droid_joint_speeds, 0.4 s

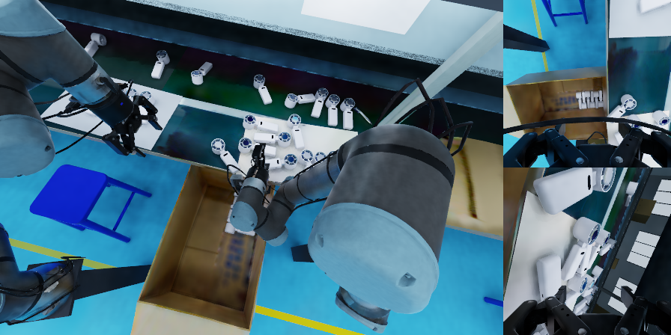R joints 140 -59 137 -201 -153 121, 371 -231 114, 84 -38 -38, 48 21 86, 88. L joints 33 -91 101 -108 -102 56, 340 120 292, -10 -24 -97, 91 -41 1, 87. Camera 19 -95 769, 41 -11 -90, -12 -99 6

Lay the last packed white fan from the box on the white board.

[0.00, 0.00, -0.02, 0.02, 0.00, -0.01, 0.00, 0.00, 0.00, 0.00, 0.00, 0.00, 0.00, 0.00]
